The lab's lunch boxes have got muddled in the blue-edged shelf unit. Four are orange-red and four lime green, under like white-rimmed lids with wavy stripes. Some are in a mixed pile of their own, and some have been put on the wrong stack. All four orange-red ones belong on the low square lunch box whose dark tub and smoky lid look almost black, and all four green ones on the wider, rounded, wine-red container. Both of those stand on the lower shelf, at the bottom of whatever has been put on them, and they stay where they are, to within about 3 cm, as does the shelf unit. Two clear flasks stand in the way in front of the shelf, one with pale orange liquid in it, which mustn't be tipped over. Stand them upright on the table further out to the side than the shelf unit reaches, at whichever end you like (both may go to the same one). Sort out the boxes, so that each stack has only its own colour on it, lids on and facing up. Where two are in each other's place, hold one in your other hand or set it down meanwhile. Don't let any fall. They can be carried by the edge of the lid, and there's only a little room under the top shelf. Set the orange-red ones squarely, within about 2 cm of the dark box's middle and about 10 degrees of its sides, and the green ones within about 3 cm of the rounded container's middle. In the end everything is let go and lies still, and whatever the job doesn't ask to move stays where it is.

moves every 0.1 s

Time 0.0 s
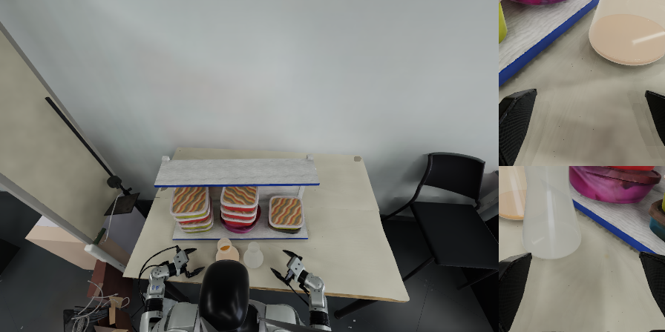C549 R523734328426525563563493577084e549717255 L442743333579541546550501413083e416720264

R486491498500498504500 L511486498502499495500
R472481497500496509500 L521471495505497491500
R467476497501496510500 L529461493507497488500
R471478497501497509500 L528460494507497488500
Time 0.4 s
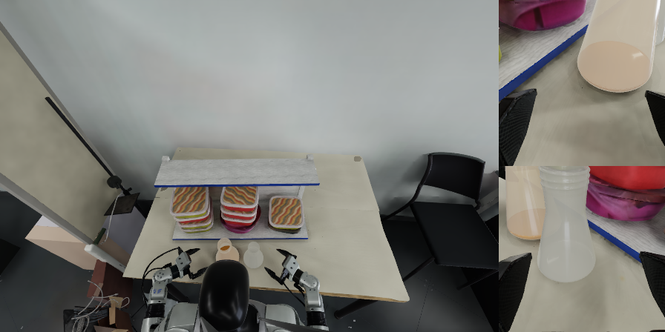C549 R515729327422519560561497579084e548717255 L449735331581532550552500415083e418720260

R477482497501498507500 L526465495506498490500
R481485498500498506500 L521471495504498491500
R488491498500498504500 L517476496504498493500
R494496499 L514480496503499494500
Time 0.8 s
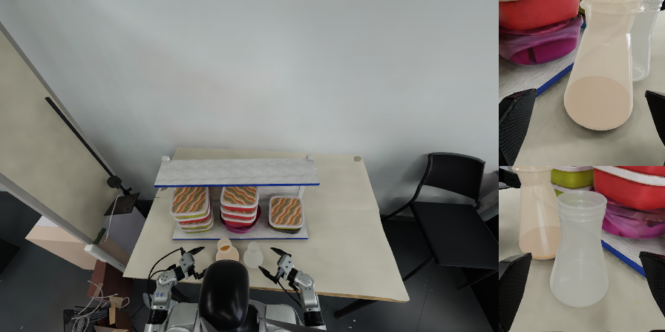C549 R510725327420515559559499581084e547718255 L455726329582522553555499416083e420721256

R497498499 L511483497503499495500
R498498500 L509487497502499496500
R498498500 L508489498502499497500
R498498500 L507490498501500497500
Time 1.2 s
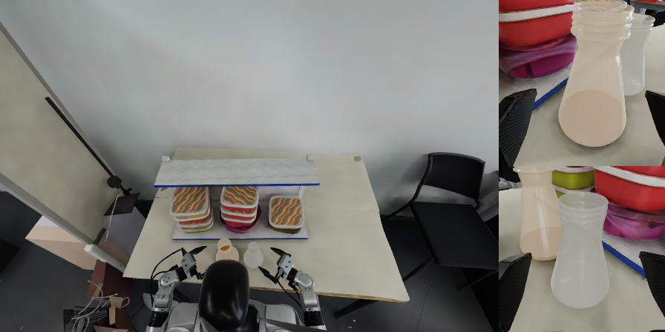C549 R510725327420514558559499581084e547718255 L458722329582518555556500417083e421721255

L507491498501500497500
L507491498501500497500
L507491498502500497500
L505494498
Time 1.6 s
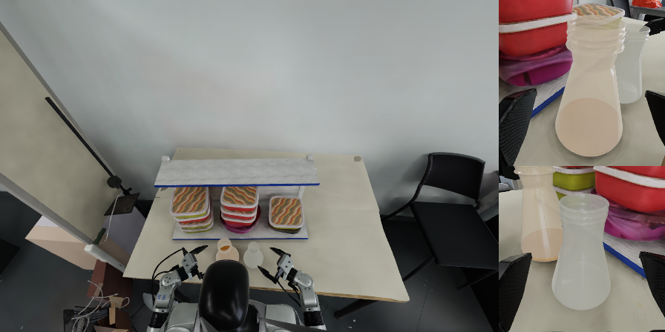C549 R510725327420514558559500581084e547718255 L459720328582516556556500417083e421721255

L503497498
L502498498
L502498499
L502498499
L502498499
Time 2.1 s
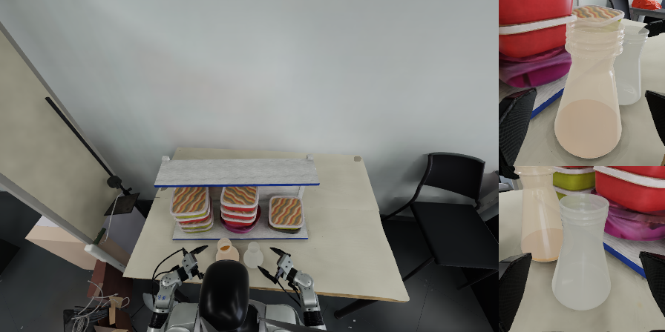C549 R510725327420514558559500581084e547718255 L460719328582515556556500417083e421721255

L502499499
hold
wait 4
R494503504 L507502504499500501500
R487506509499500499500 L514504509
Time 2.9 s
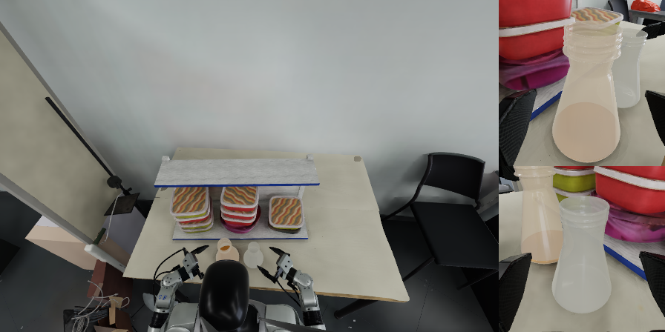C549 R508724328420512558559500581084e547718256 L461719329582514555556499417083e422722256

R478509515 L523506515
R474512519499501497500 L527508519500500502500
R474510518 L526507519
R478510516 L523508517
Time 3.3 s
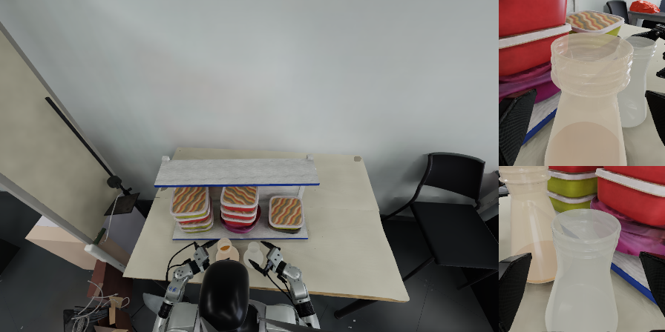C549 R499725334420512559559499581084e545722263 L471719335583513555555500417083e423725264

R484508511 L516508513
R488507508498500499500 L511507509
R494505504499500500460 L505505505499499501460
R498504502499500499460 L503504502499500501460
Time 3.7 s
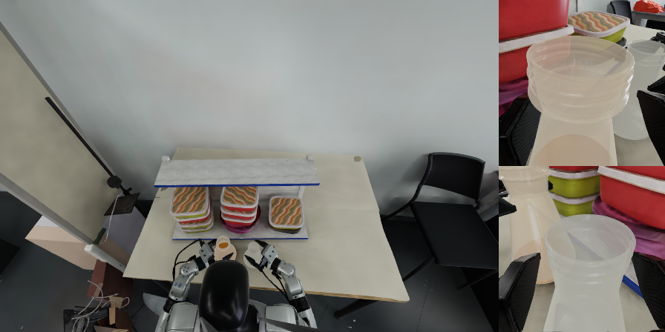C549 R495727337420513558559501581061e543724267 L474720338581513557557501418062e425727267

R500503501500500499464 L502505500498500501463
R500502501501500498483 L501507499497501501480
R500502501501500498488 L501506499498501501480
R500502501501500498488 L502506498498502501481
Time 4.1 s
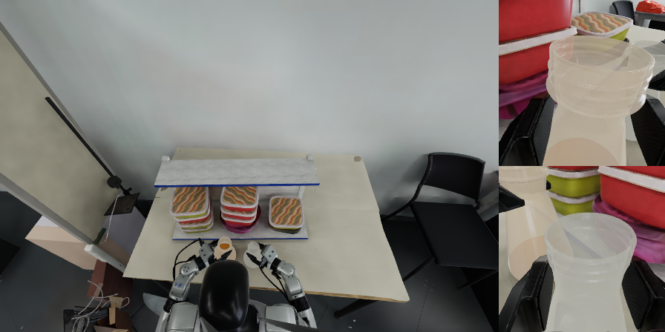C549 R495727337420513558559501581047e543724267 L473720338581513557558502418053e425727268

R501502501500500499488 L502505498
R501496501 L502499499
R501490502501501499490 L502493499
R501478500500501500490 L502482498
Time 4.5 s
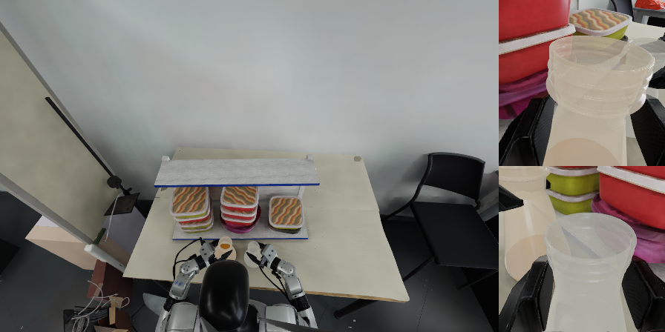C549 R496726337420515559559499581047e543723268 L474720338582516555556500417051e425727269

R501468499 L501472497
R500474498 L498473501503499499484
R499486499 L497483501503498499484
R499495499 L497492502502498499484
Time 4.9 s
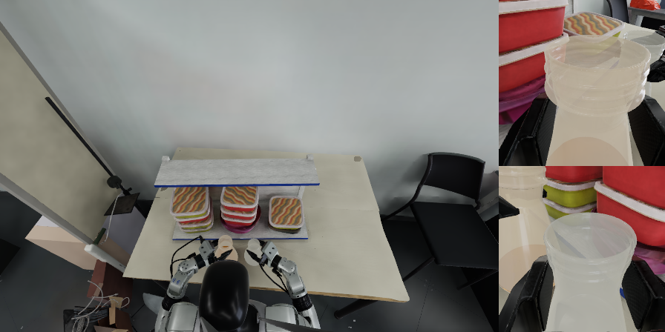C549 R496720337421515559560500580047e545723269 L475715337582517554555498417050e424726272

R499495499 L498492502503499499490e496497502
R499495499 L499492503503499499490
R500496499 L499492503504499499490
R500497500 L499494502
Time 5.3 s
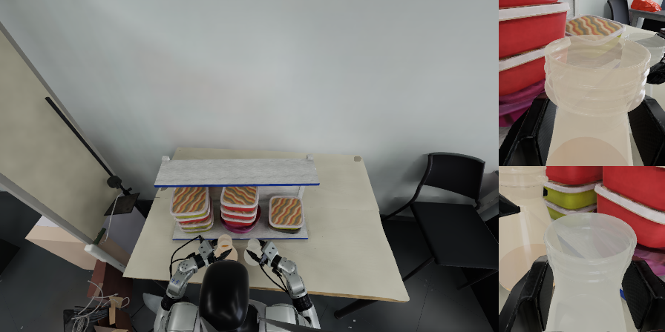C549 R496719337420514559560500580047e545723269 L475714337582516555555499417050e423726272

R500498500 L499496502
L499499501
hold
hold
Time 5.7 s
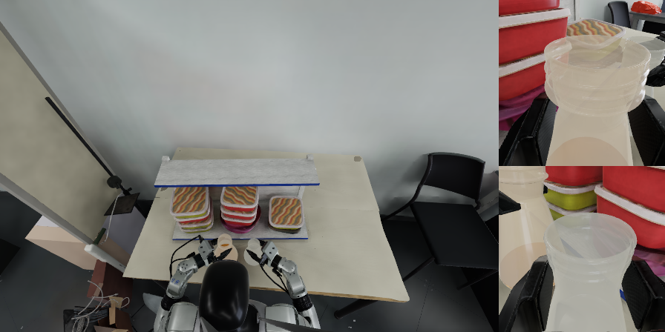C549 R496719337420514559559500580047e545723269 L474713337582515555556500417050e423726272

hold
hold
R515498501500504500490 L484499501500495500490
R530497503500509500490 L469498502500490500490
R526498503501508500490 L474497502501492500490
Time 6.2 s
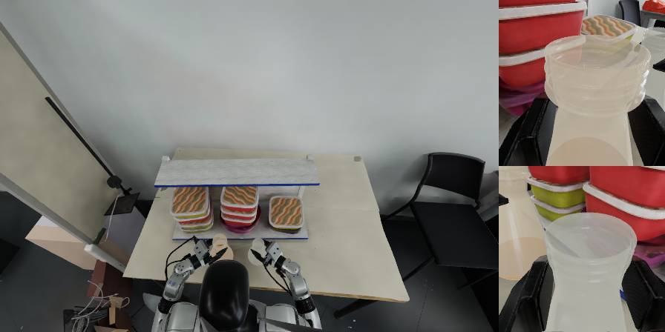C549 R501719337424514564564500577047e546722266 L468714338578516561562499422050e422725269

R527497503501509500490 L473495502502492500490
R533499502500511500490 L469496501501491500490
R542501502499514500490 L459499502500487500490
R530499502501510500490 L471498502501491500490
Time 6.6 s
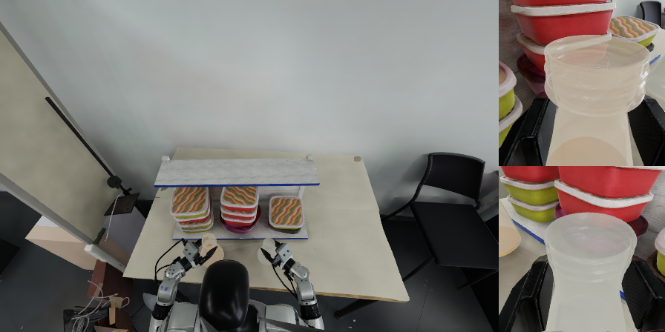C549 R512718338433514573573500568047e547720261 L457713339570516570571499429050e421724264

R530499503500510500490 L470497502501491500490e494493487
R535500503499511500490 L466498501500490500490e494492486
R543501502499514500490 L457498501500487500490
R532501502500510499490 L468497502501490499490
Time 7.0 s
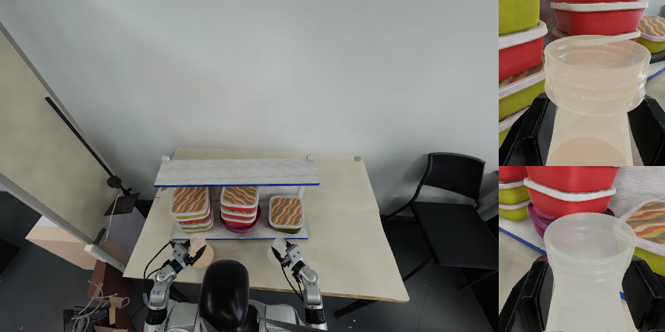C549 R523718338443514581582499558047e547719258 L446713340561516578579499439050e420722260

R532500501500510499490 L468497501501490500490
R536500501499511500490 L465498500500489500490
R544501501499514500490 L456499500500486500490
R532501501499510500490 L468499500500490500490
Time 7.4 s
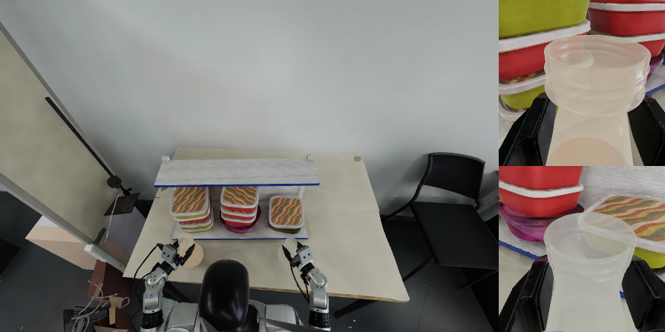C549 R535717339453514587588499547047e547718256 L434713340550516585586499450050e420721257

R533501501499511500490 L468499501500490500490
R537501500499512500490 L464498500500489500490
R545501500499514499490 L456498500499487500490
R534501500499510499490 L468499499500491501490
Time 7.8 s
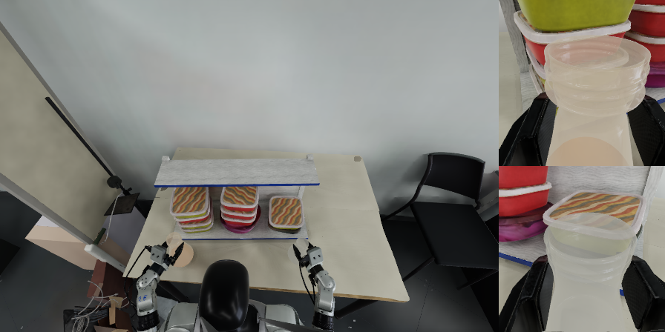C549 R546717339465514593594499535047e548718256 L422712341539516591592499461050e419720257

R534500503499511499490 L467499502500490501490
R537500505500512500490 L463499504500488501490
R544500506500515499490 L454499506499485502490
R533502503499511499490 L467499503499489502490
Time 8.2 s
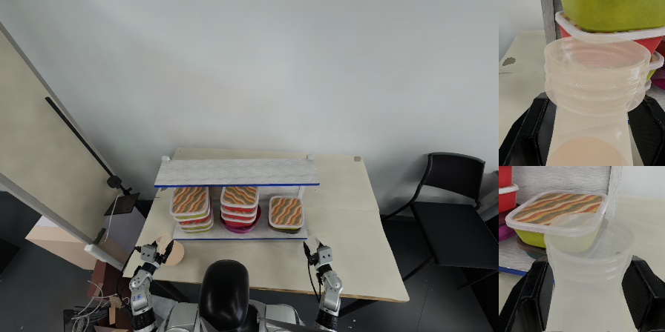C549 R556717341475514596597499525047e549717257 L412712342529515594596498471050e418720258

R532502508499511498490 L468500507499489502490
R536503513499513498490 L466501513499488502490
R542503517498516498490 L458501517499485502490
R540506520498516498490 L461504522499485502490
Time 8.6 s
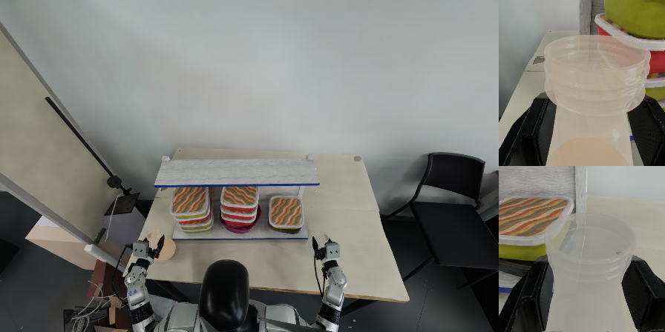C549 R566716345488512598599499512047e550717262 L401712346516516597599499484050e416719263

R537506525498515498490 L465503526499486502490
R534509528497515498490 L467504530499486502490
R524508519497511497490 L477503520498490502490
R522509520497510498490 L479504521498490502490
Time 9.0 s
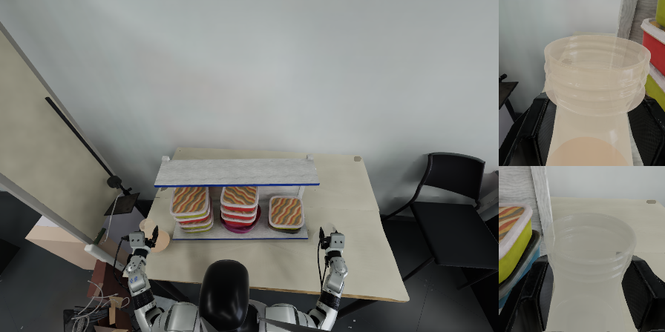C549 R577717355504513599600499496047e552716273 L390713357500516599600499500050e415719273

R523506525498510497490 L478501526500490503490
R524505530499511498490 L476500531501489503490
R521507522498510497490 L479502523500491503490
R514515514498507498490 L486509515499494503490
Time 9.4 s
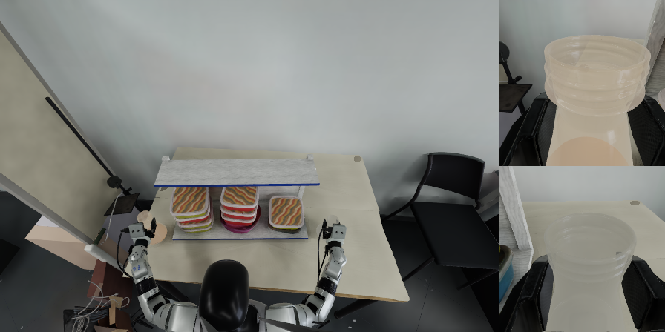C549 R583718365515512598599499485047e551715282 L384714366489515598599499511050e415717282

R509518508498504497490 L491512510499497503490
R506518507499502498490 L495512508500498503490
R504515506 L497510506
R502512505 L498507506
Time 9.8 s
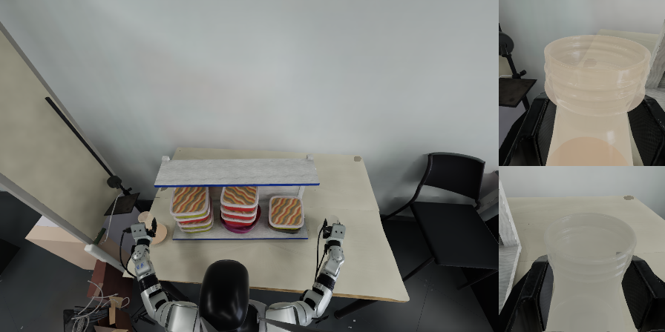C549 R585723367519512598598498482047e550715286 L382720368486516598599500514050e416718284

R501509504 L498502505
R498508501498500499490 L501503502500500500490
R496507500498500500490 L503504499
R494507498498500501490 L505506498498500498490
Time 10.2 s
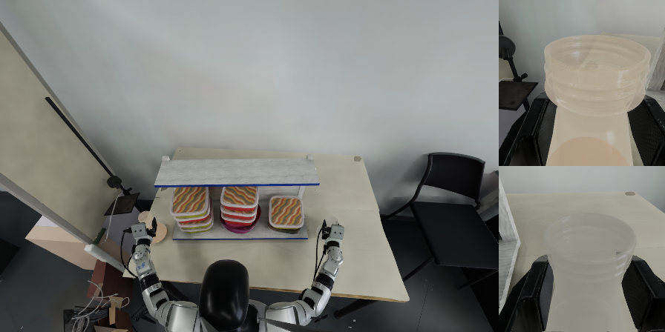C549 R585726367519513597598499481047e550715286 L382720369485513598599500515050e417718285

R496506498499500502490 L505508497498501497490
R497504499 L504508498497501497490
R499503500 L503508499497501497490
R499503500 L503508499497501498490
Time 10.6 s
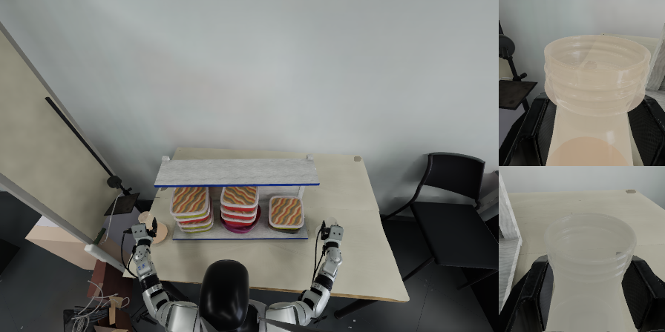C549 R584726366519513597598500481047e549716286 L382720368485513598599499515050e417718285

R499503500 L503508499497501498490
R499503500 L503507499497501498490
R499503500 L503508499497501498490
R499502500 L503507500497501498490
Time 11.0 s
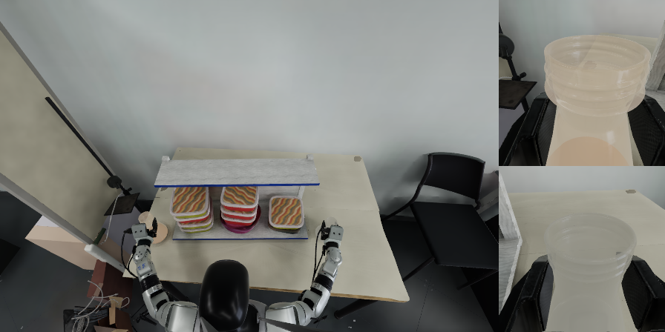C549 R584726367519513597598500481047e549716286 L382720368485513598599499515050e417718284

R499502500 L502506500
R499502500 L502506500
R499502500 L502506500
L501505500
L501505500
L502505500
L501505500
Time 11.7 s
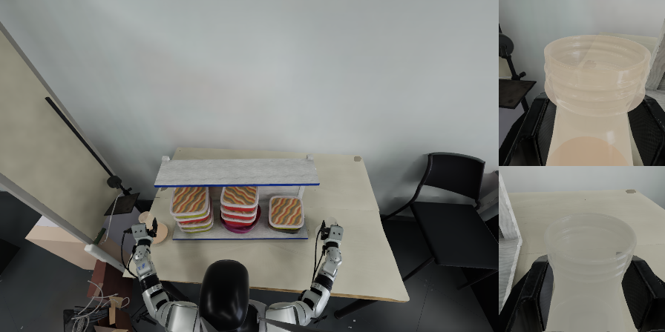C549 R584726367519513597598500481047e549716286 L382720368486514598599499515050e417718284

R500501500499500500532 L501505500499500499528
R500501500499500500532 L501505500499500499528
R501498500501500499522 L500500500500500501520
R502495500 L497488501503500504500
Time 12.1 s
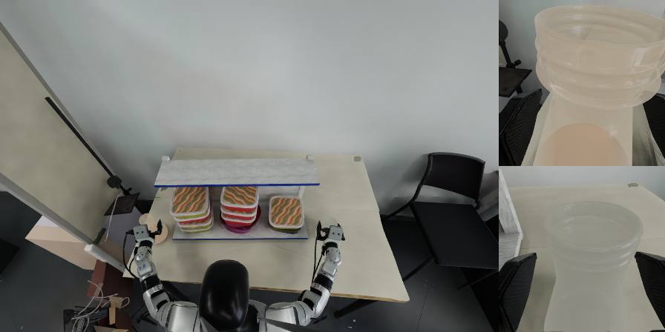C549 R584728366518515597598500481077e549716285 L383725368487519597599496514075e417719284

R502495500 L498490501503500503500
R501497500 L499493501
R501498500 L499495501
R499493486 L501493487501499500500
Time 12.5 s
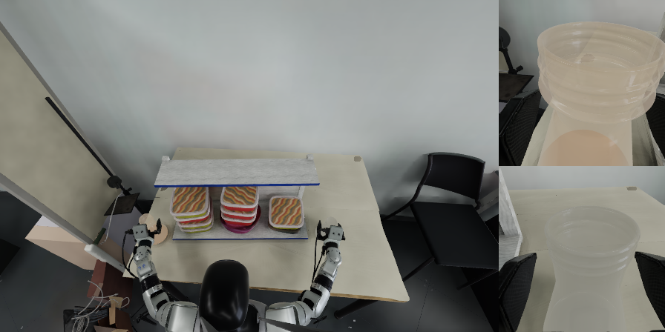C549 R584728366518514597598499482077e549716284 L383723367487517598599498514075e417719283

R497488472502501501500 L503490473502499499500
R496485477503500502500 L503487476503500499500
R491486477504499500460 L506489475503500500460
R489491471502499498460 L506494470501500502460
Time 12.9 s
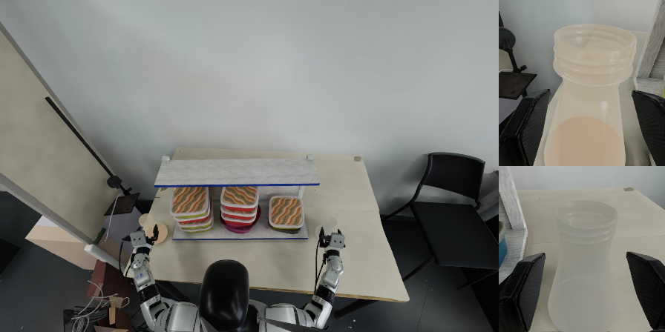C549 R582725358518514597598499482063e549719276 L384720360487516598599498514063e417721276

R487494464501499496467 L507495464500500503467
R477492478503496491486 L511494473501502509485
R468495490503493485495 L515496481502504515495
R462497499504491481500 L517497489503505519500
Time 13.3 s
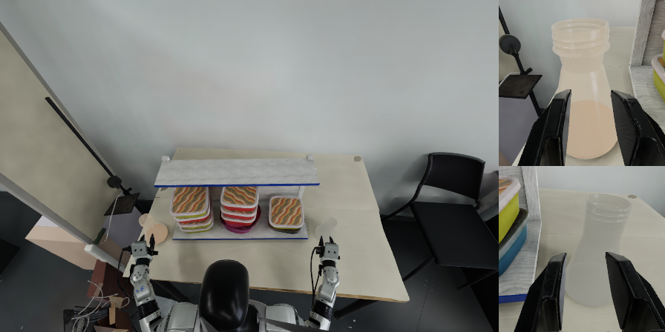C549 R574725348514510598598488487030e546721264 L388719349488513598599510511030e419723265

R462500502503491480500 L518500494502505520500
R463499504504491481500 L517500497502505520500
R464500503503491481500 L517501497502505520500
R464499503503492481500 L516501497502505520500
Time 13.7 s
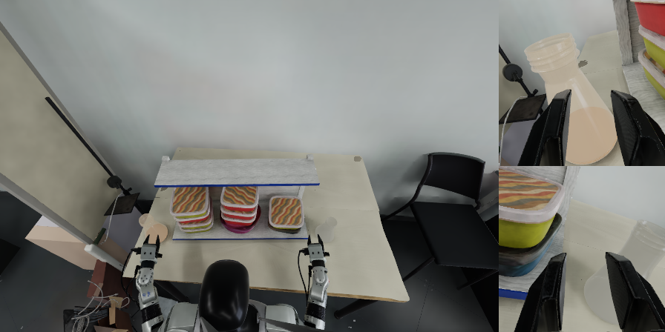C549 R561724350505504600594466497030e544723262 L395718349492507599594533505030e421723261

R464498502503492481500 L515502497502505520500
R462496503504491481500 L515502497501505520500
R463494502504491481500 L514504496501504520500
R463492503503492481500 L514505495501504520500
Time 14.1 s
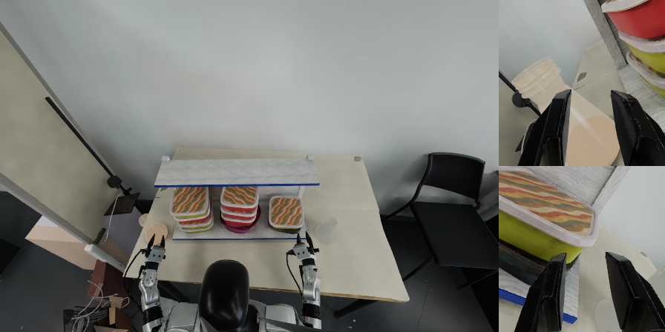C549 R549722352494499600584446504030e543723262 L401717348498502600584555500030e421723259

R463489503503492481500 L514504496501504520500
R464487503503492481500 L514505496501504519500
R465486503503492481500 L514504496501504519500
R465485503503492481500 L514504496501504520500
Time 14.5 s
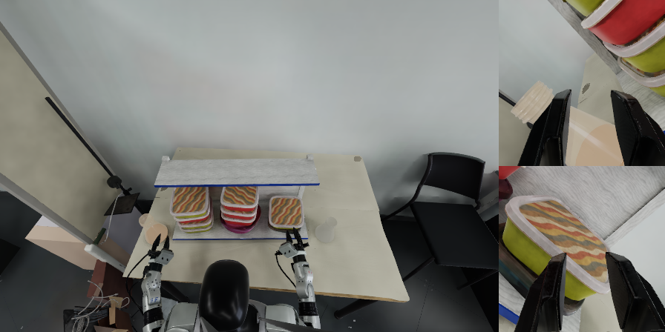C549 R538717353484498599571430509030e544722263 L406717348504499600571571498030e421723258

R465484503503492481500 L514503497501504520500
R465483503503492481500 L514503497501504520500
R465483503503492481500 L514503497501505520500
R466482503502493481500 L514503497501505520500
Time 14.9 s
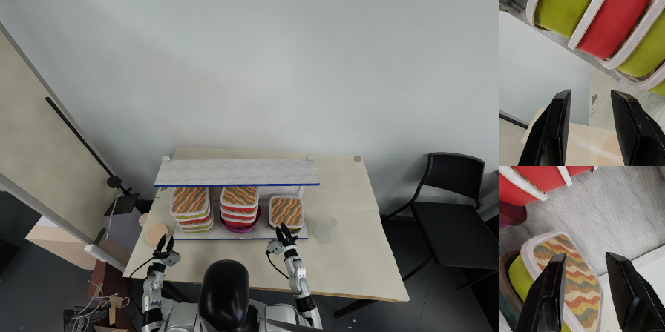C549 R524709355472498596549414513030e546721269 L413716347512497599549587497030e420722257

R466481503502493481500 L514502497501505520500
R467480503503493482500 L513503496501504519500
R469480503503493482500 L514502496502504519500
R481489502501496488500 L509502497501503512500
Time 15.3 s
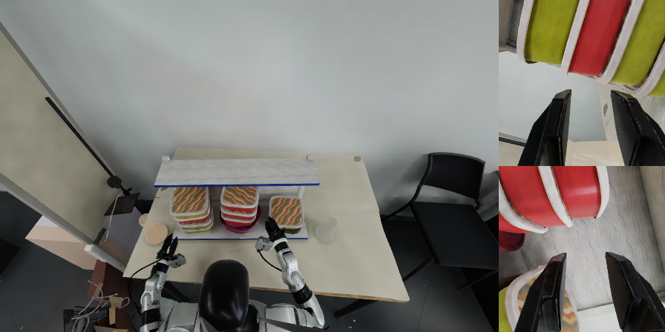C549 R512701356462501592528405512030e548719278 L418716347519498598527596497030e419720257

R484490502501497490500 L507503497500502511500
R485489503501497490500 L506503497500502510500
R483486503502497489500 L507503497500502511500
R489492502501499492500 L504503498500501508500
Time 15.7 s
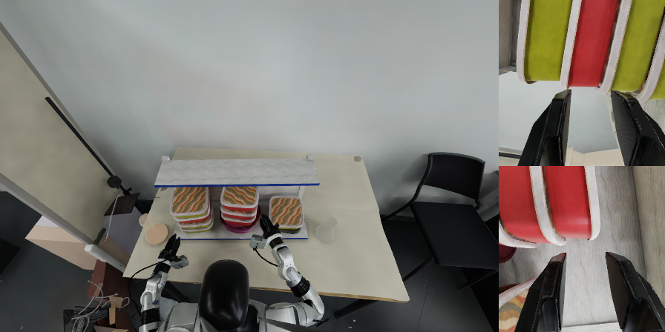C549 R507696357457503590517402512030e549716284 L421716346523499597516599498030e419720257

R491495502500499494500 L503502499500501507500
R493495502501498495500 L502502499500501506500
R493494501501498495500 L502501499501501506500
R494496501501499496500 L502501499501501505500
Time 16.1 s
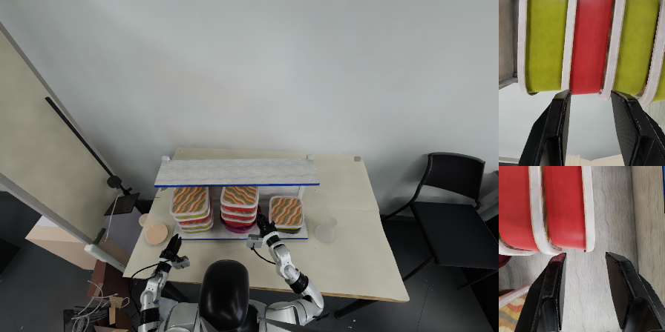C549 R503694357454506589509401511030e549714288 L423716346525499597506600499030e418719257

R494496502501499496500 L501501500500501504500
R495496502501499496500 L501501500500500504500
R496496502501499496500 L501501499500500504500
R497497502500500497500 L500501499
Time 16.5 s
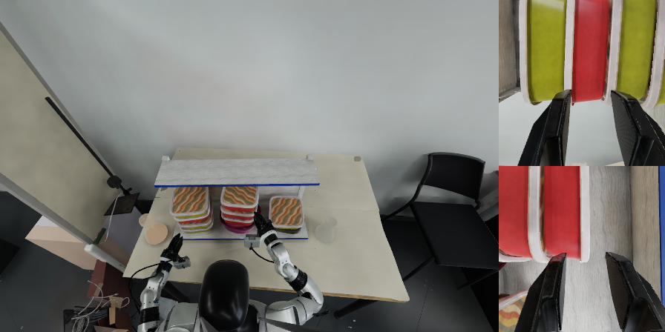C549 R500693357452507587504401511030e548713291 L425715347528500596501600500030e417719257

R499498502 L498502499
R501499503 L497502499
R503499502 L496503499
R503499502 L496503499
